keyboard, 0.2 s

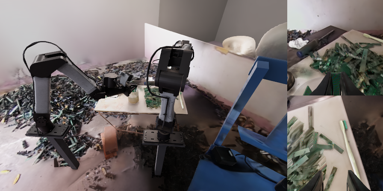R 216 422 692, 16 89 42, 94 0 -35, 28. L -56 468 685, 75 20 62, 64 1 -77, 11. Camera 599, 0 63 78, 100 0 0

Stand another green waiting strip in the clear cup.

L> f1 x11
